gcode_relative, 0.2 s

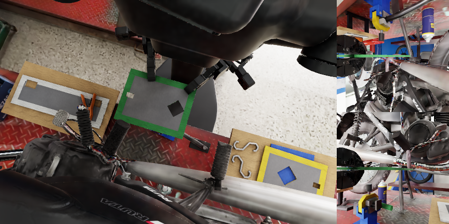R 33 -99 232, 94 35 0, 0 0 -100, 5. L 34 39 232, 83 -56 0, 0 0 100, 5. Camera 246 31 926, -16 -5 -99, -30 95 0

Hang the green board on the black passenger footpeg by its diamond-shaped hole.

T1 G91 G1 X0.0 Y0.0 Z0.0 A0.0 B0.0 C0.0 S34.8
T2 G91 G1 X-1.8 Y-0.7 Z0.2 A0.0 B0.0 C0.0 S0.0
